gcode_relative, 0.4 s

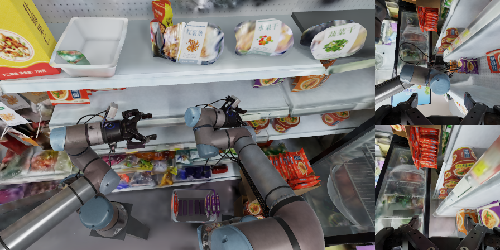R 439 -289 1284, 33 -85 -41, 93 36 0, 87. L 280 101 1416, 37 -92 -14, 93 38 0, 87. Camera -89 -44 2042, 52 4 -85, 11 -99 3

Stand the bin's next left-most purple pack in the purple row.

M2
